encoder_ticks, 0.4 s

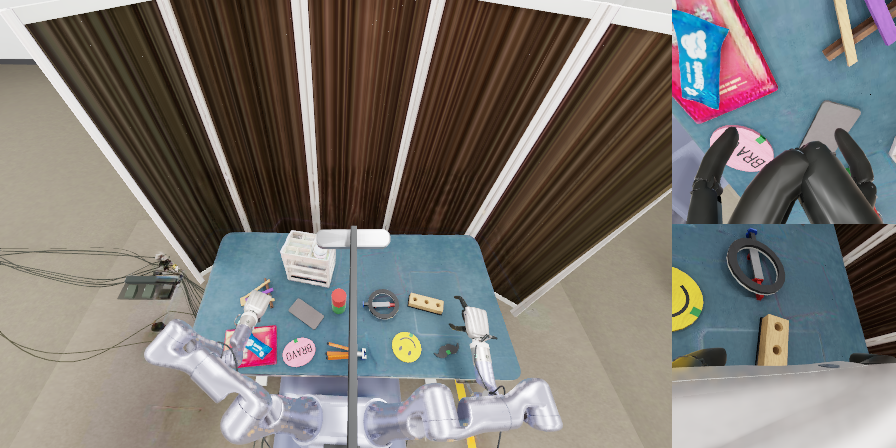R joints 4 -64 9 -93 -82 85 6, 357 -422 223, 54 55 -64, 82 -16 56, 96, tips -20 76 136, -31 154 143, -31 74 86, -43 74 67, -58 71 57. L joints -42 -55 5 -121 43 65 51, 368 328 158, 0 -17 -99, 96 -26 5, 77, tips 26 81 134, 44 143 145, 34 77 77, 47 83 63, 62 81 51. Camera -63 18 1289, 62 2 -79, 3 -100 0
2094,1314,2147,993,1120,3015,2121,96,-20,76,136,-31,154,143,-31,74,86,-43,74,67,-58,71,57,1566,1419,2104,668,2538,2792,2623,77,26,81,134,44,143,145,34,77,77,47,83,63,62,81,51

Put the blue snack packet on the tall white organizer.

2094,1314,2147,993,1120,3015,2121,96,-20,76,136,-31,154,143,-31,74,86,-43,74,67,-58,71,57,1658,1353,2166,730,2698,2834,2637,83,26,81,134,44,143,146,34,77,77,47,83,63,62,81,51
